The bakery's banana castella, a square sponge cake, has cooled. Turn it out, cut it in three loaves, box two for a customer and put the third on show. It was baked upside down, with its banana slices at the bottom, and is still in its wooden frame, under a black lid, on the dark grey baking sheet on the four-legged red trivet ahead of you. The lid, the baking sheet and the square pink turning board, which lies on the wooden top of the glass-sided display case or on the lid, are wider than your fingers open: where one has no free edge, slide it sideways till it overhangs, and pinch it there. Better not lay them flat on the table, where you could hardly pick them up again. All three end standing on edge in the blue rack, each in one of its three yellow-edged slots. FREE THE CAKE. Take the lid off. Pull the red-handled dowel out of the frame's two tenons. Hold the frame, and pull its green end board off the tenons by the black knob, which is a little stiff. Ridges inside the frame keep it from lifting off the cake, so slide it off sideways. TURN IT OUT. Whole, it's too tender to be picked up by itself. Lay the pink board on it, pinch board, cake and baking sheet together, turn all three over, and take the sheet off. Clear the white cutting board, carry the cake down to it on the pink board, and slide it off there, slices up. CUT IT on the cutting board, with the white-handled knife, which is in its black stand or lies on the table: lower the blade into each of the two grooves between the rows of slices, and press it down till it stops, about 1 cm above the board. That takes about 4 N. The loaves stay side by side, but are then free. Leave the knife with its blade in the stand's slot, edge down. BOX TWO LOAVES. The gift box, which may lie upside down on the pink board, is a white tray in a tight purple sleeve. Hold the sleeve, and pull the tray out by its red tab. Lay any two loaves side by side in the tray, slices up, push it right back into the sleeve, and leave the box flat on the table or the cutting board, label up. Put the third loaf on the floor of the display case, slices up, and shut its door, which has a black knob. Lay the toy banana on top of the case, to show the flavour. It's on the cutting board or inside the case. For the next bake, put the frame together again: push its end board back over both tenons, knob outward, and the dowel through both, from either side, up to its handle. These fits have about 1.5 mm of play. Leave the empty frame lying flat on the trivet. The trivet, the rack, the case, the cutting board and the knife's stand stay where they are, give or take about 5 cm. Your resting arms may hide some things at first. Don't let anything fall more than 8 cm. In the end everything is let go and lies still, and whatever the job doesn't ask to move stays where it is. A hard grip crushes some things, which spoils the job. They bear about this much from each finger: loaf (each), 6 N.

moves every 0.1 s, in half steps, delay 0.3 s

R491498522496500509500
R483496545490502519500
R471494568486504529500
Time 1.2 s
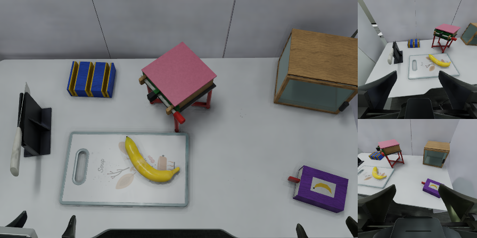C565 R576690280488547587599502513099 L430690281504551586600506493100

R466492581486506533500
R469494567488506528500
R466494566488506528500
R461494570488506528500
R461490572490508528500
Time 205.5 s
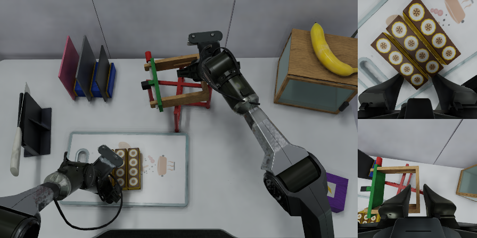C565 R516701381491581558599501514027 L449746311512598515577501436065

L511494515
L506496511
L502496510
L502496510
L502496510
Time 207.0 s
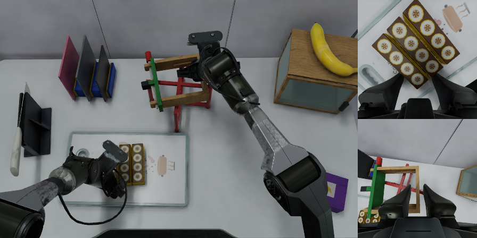C565 R516701381491581558599501514027 L451745315512598516577501436065

L483440484500498500500
L470440494500490500500
L459440504502484501500
L435436516502474501494
L417434521504466502494
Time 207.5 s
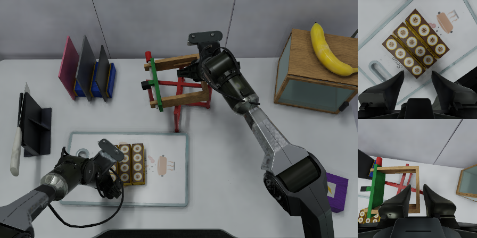C565 R516701381491581558599501514027 L450738313513598517576501435065

L402428526506460502500
L395426527508458501500
L391424526508456501486
L391422526506456501486
L393424522506458502493
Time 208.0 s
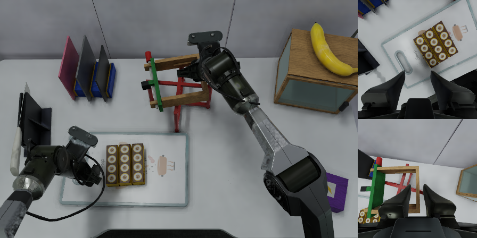C565 R516701381491581558599501514027 L435724318508597522588503453060

L392426519506460502500
L399442513504464500500
L412458508503468499500
L430474505501476498500
L444486504500478496500
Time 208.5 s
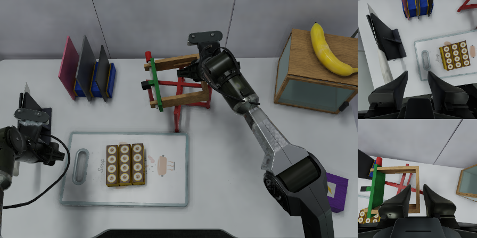C565 R516701381491581558599501514027 L413708324499596528598507483047

L453496504501482494500
L460500502502484494500
L471500503502488496500
L477504503502490496500
L481506503502492496500
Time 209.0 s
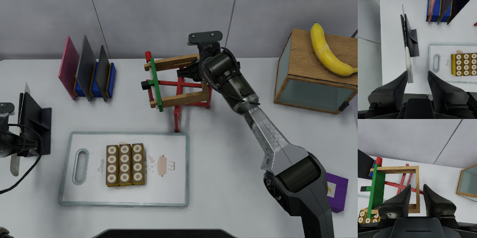C565 R516701381491581558599501514027 L398703325494596528600506500047

L482508501502492496500
L481508503503494497500
L481506505505494498500
L482506507505492498500
L487504505504494500500
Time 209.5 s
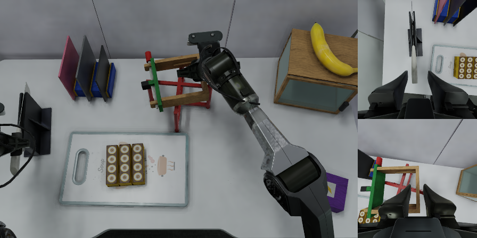C565 R516701381491581558599501514027 L394705325494596527600504507047

L491504505
L496502505
L497502503
L497502503
L497502503
